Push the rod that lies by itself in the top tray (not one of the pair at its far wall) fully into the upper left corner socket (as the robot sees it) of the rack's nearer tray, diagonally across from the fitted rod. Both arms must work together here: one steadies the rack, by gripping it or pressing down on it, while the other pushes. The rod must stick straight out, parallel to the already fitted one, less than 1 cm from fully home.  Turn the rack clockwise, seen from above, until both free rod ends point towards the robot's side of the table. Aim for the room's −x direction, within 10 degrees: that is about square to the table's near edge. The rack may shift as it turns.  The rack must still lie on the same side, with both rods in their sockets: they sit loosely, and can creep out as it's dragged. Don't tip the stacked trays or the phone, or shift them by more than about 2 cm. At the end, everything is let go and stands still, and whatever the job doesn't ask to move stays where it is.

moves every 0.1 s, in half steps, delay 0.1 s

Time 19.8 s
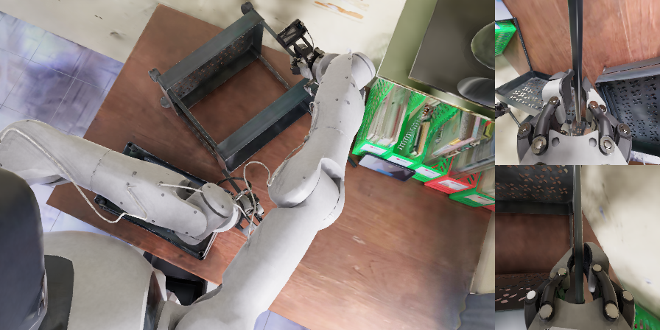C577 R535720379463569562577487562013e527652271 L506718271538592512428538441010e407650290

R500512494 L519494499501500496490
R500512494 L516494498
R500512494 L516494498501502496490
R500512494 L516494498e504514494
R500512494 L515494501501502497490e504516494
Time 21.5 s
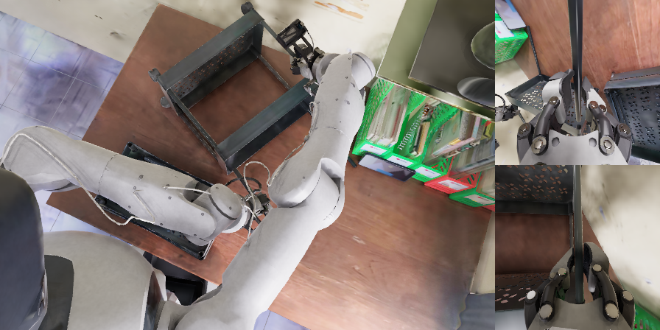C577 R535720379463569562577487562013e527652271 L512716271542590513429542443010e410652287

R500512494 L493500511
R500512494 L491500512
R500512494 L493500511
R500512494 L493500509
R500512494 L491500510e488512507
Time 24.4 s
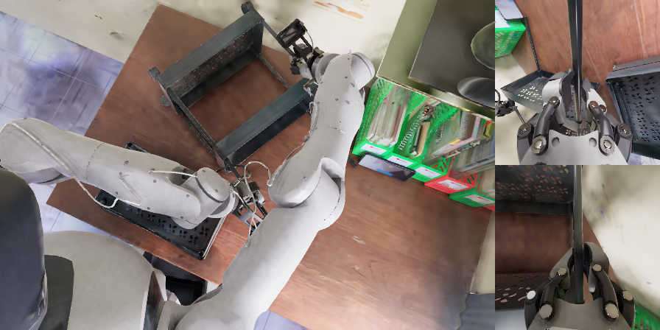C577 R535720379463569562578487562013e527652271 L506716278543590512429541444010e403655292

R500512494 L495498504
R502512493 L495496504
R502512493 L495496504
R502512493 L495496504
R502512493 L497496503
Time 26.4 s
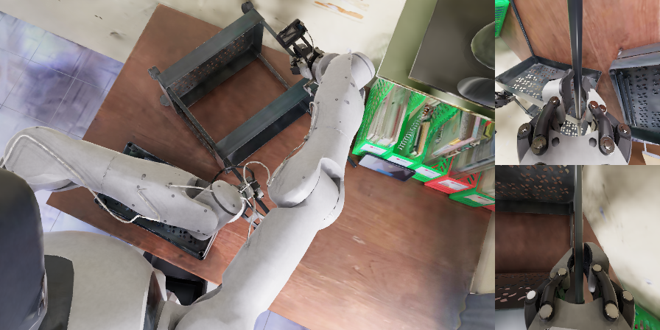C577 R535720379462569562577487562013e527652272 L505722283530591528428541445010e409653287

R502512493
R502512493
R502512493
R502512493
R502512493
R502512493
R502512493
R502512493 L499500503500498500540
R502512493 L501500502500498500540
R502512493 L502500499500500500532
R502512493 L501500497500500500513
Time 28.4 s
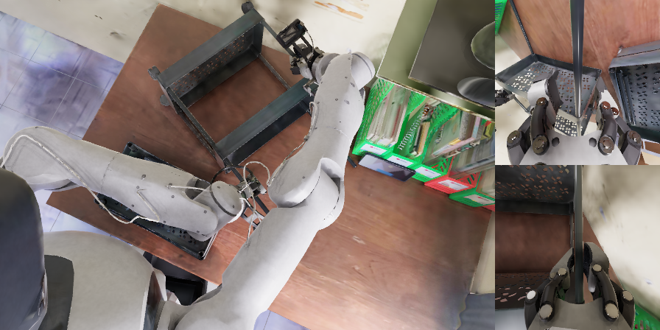C577 R535720379462569562577487562013e527652272 L504721283530591529428541444050e409652288

R500508494 L493470494
R500506494 L491470493
R502506493 L491470493e494462507
R502504493 L493470492e495456504
R502504493 L490470497
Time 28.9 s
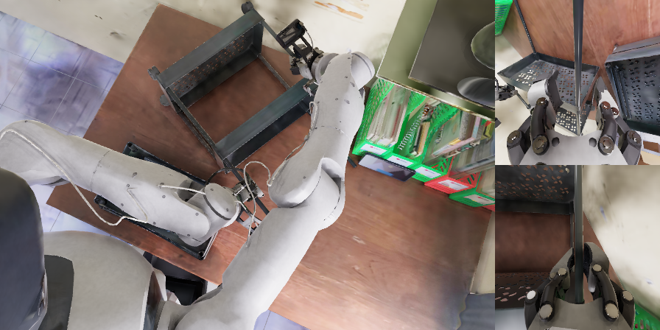C577 R534720379462569561577487562013e527652271 L502714281530591528428541444050e408647289

R502504495 L490472495
R503502497 L493470492
R503502497 L493468492e496458499
R501502497 L493472492e496452499
R506502487499504498490e515468488 L485482505500500500500
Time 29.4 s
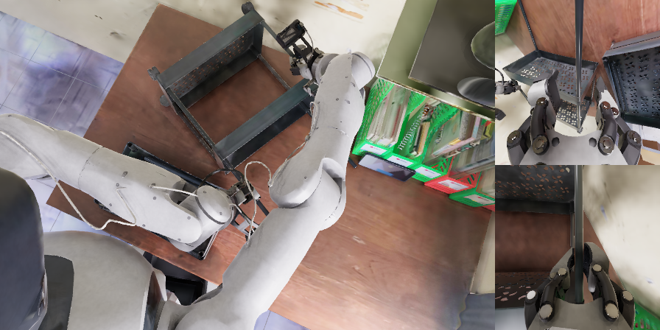C577 R535720378462570561577487562013e529650270 L499706278530591528428541444050e406639290

R513500476499506498490 L476492511496496501500
R515502465497508499490 L473494512494494502500
R516500467500508500490 L474492510496494501500e477470508
R511500477 L483494506e484464504
R513500476498506501490 L481494511498498501500
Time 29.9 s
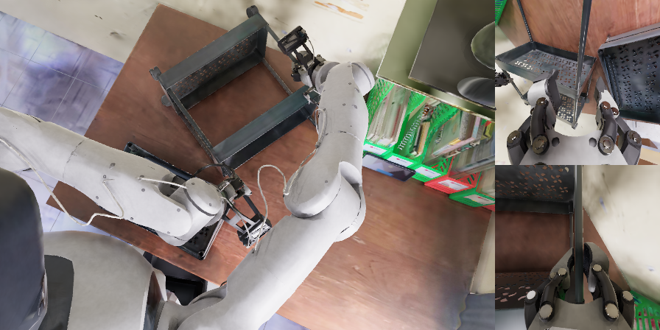C577 R536720374466570563580486558013e534642266 L494705280528592526430538440050e402635292

R516500475498510501490 L476494511496496501500
R519500470500510500490 L475494513494494500500
R519500470500510500490 L476494509494496500500
R514500474498508501490 L479494508496496499500e482474502
R516500473498508501490 L481494505496496501500e484470502
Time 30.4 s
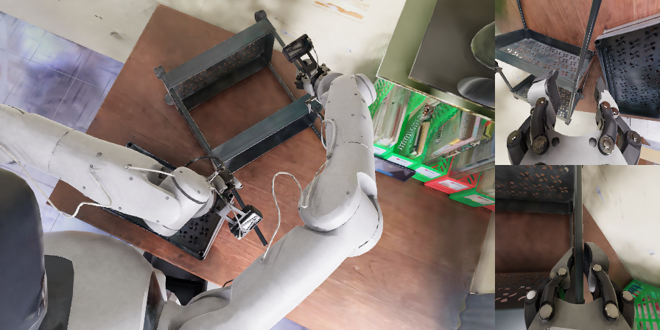C577 R540720368471570565584486552013e538637260 L488704283526594524432535436050e397632294

R518500472500510500490 L477492513499496503500
R519500472500510500490 L475494513496496501500
R519500472500510500490 L476496511496496499500
R519500472500510500490 L476494509496496499500
R520500473500510500490 L477494506494496502500e482480502
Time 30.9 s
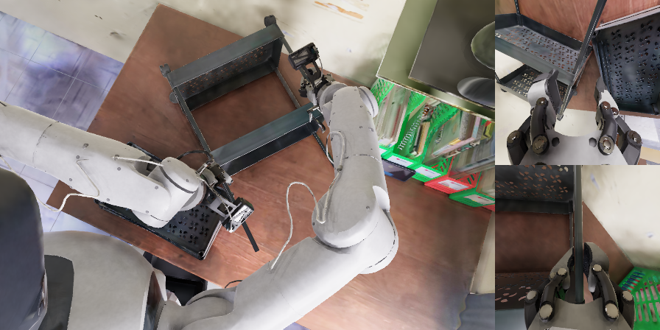C577 R543720362477570568588486545013e542633254 L482703285524595522434532433050e393628295

R520500473500512500490 L479494508494494502500e483478500
R520498473500512500490 L479494512
R520498473500512500490 L478496510496496501500
R520498473500512500490 L477496508494496500500
R514498480501508502490 L483496506
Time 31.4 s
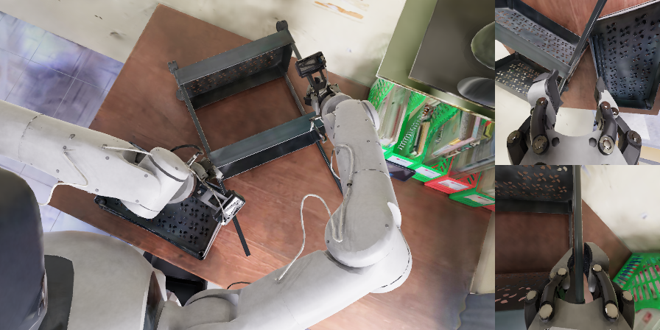C577 R548720355484570569592486536013e546631248 L477702287522596519436529428050e388625296

R514498480501510502490 L482496504498496501500e485484499
R515498477500512500490 L482496502496496501500e485482499
R516498475500514500490 L478494510496496501500
R518498472501514502490 L478496510496496501500
R516498473501512502490 L477496508496496501500
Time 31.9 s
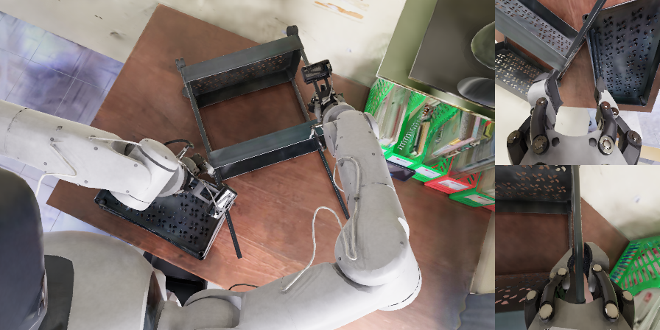C577 R552720350491570571595485527013e549630242 L472701289521596516439526425050e384623297

R513498478501510502490e506492481 L481496507
R511498479500512500490 L482496509496496501500
R512498474500514500490 L479496508496496501500
R511498472500514500490 L477496508496496499500e478486499
R513498472501516502490 L477496506496496499500e478484497
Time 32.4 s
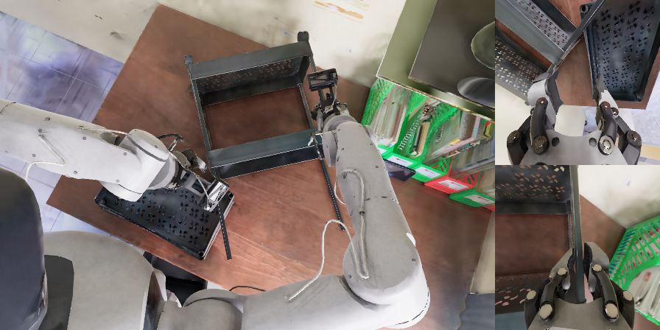C577 R555720344499570571598485516013e551628236 L468700291519597514441523422050e379622297

R511498471501516502490 L476494511496496501500
R508498480501510502490 L483496506
R504496482501510502490 L483496506496496501500
R506496476502514499490 L479496508496496501500
R507498472502516499490 L476496511496496501500
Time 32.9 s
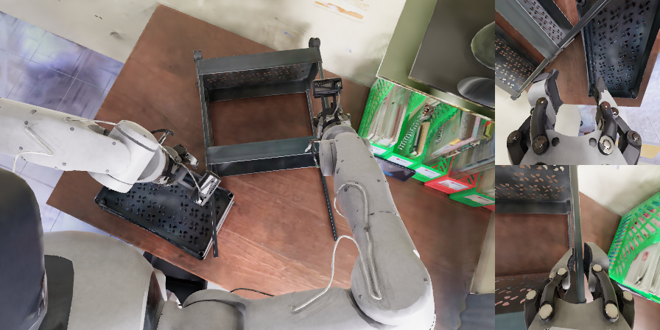C577 R557720337508570571599485504013e553628230 L462699293518598511444519419050e374620297

R504498471501514502490 L476496509496496501500
R504498471501514502490 L476496509496496501500
R502496482501510502490 L485496505
R499496481501510502490 L483496506496496501500
R499498475502514499490 L479496506494496502500
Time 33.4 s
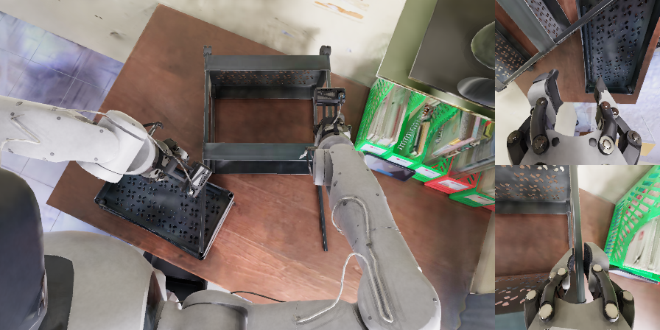C577 R558720331515570570599485494013e554629224 L458698295517598509446516417050e369620298

R499496473503516501490 L474496511496494501500e477486496
R496498472501516502490 L474496510496496501500e476486494
R497496475501514502490 L477494508496496501500
R494496477503512501490 L477494508496494499500
R491496476502514499490 L474494510494496500500
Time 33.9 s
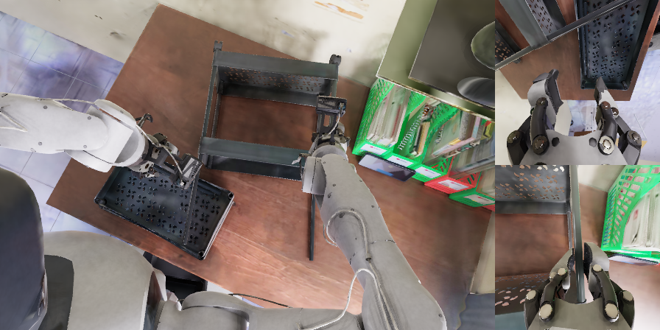C577 R558720324524570567597485481013e555630219 L452697297515599505450512414050e365618297

R489496474502514499490 L470496511494496502500
R488498473501514502490 L473496512494494502500
R491498482501510502490 L479496508
R488496485503510501490 L479496508496496501500
R487496481503512501490 L476494509496494501500e480486492
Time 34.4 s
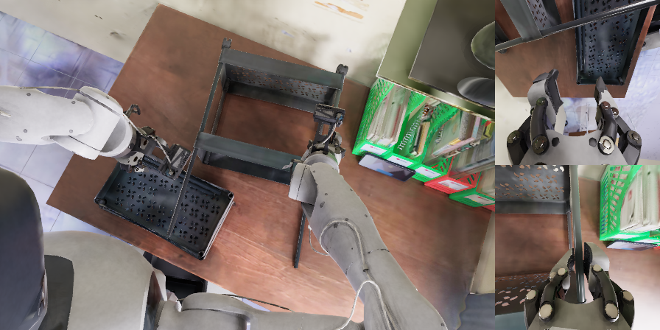C577 R557720318532570564594485470013e555631216 L446696299514599501453508412050e359618297

R484496478503512501490 L473494512496494501500e478484491
R482498481502512499490 L472494510496494501500
R487498488502508499490 L481496507
R486498490501506502490 L481496507496498501500
R485498488501508502490e499496504 L479496506494496500500
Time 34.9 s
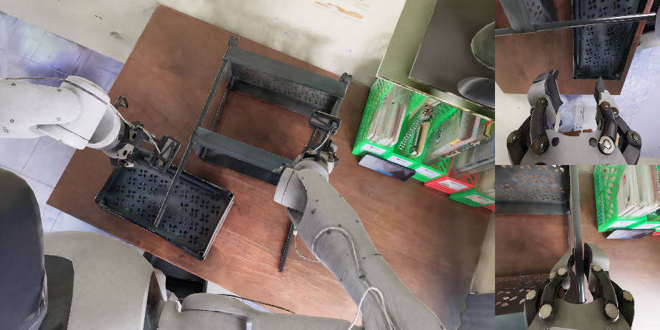C577 R554720312539570560590485460013e556633214 L440695301512599498457504410050e354616295

R483498487503510501490e499496509 L478496510496494499500
R485496488502506499490 L482496509e486488492
R486498490500504500490 L483496506496498501500e492484490
R488498491500506500490 L485496505
R492498495 L488498507498496501500
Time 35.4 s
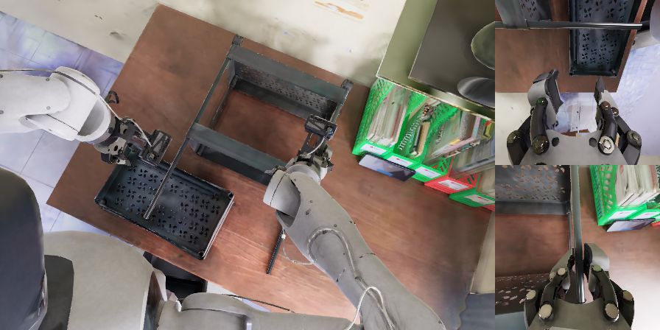C577 R551720309542570558588485454013e556633215 L436694303512599495459501409050e351615294

R497498492e495482508 L492498503
R501498491e493470509 L496498501
R504496492
R504496492
R504498492
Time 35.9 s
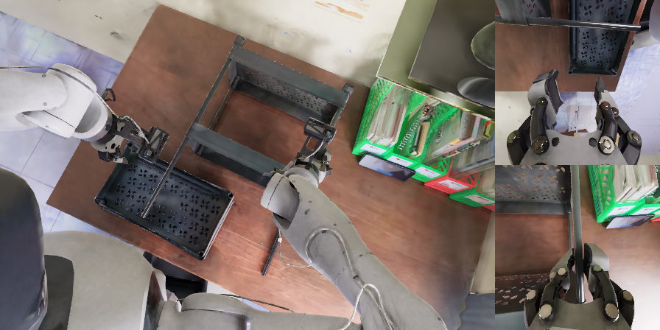C577 R550720307543570557587485453013e555630216 L434694303512599495461500408050e350614293

R502498493e491472512 Le502486495
R502498495e487464517 Le504486494
R504498494
R504498494
R504500492
